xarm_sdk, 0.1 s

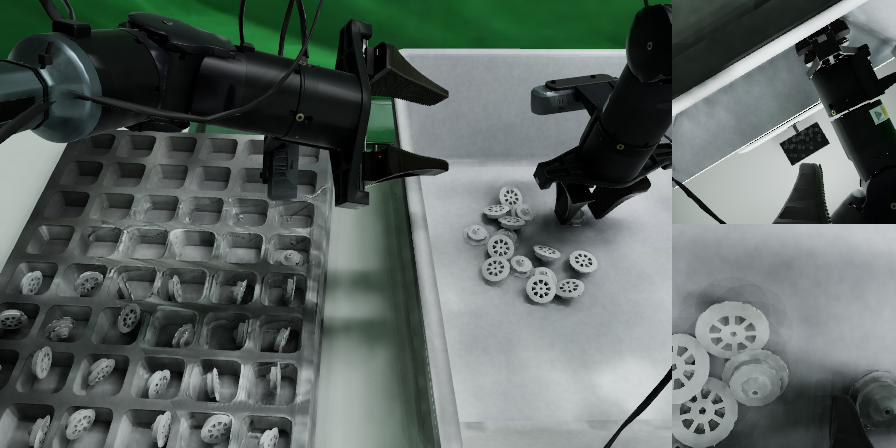R 483 -229 30, 10 2 -100, 24 -97 0, 34. L 415 -38 191, 22 -89 -39, 86 -1 51, 54. Camera 29 33 509, 66 1 -75, 2 -100 1
right.set_servo_cartesian([483.4, -229.3, 30.0, -179.9, -5.7, 13.8])
right.set_gripper_position(288)
left.set_servo_cartesian([414.6, -38.1, 190.7, 127.6, 50.3, 44.7])
left.set_gripper_position(463)

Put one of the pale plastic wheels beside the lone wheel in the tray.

right.set_servo_cartesian([486.6, -228.3, 25.9, -179.9, -5.8, 13.8])
right.set_gripper_position(277)
left.set_gripper_position(462)
